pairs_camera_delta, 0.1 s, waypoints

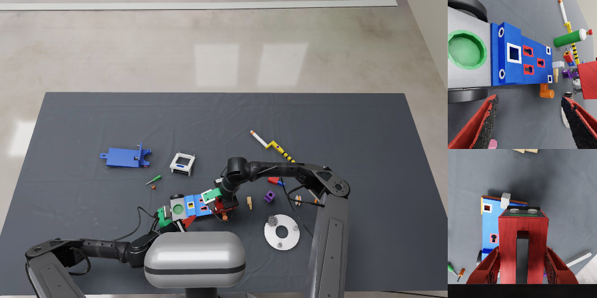R -1 188 1089, -21 53 82, 36 82 -44, 52. L -133 260 1101, 54 -25 80, 71 -38 -59, 62. Camera 1208, 2 -45 -89

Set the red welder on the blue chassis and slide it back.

R: position x=-22 y=-4 z=+16 rotation rx=+2.5 ry=+6.4 rz=+1.7 grip=-41 | L: position x=+8 y=+4 z=+3 rotation rx=-0.5 ry=+4.2 rz=-6.8 grip=+1
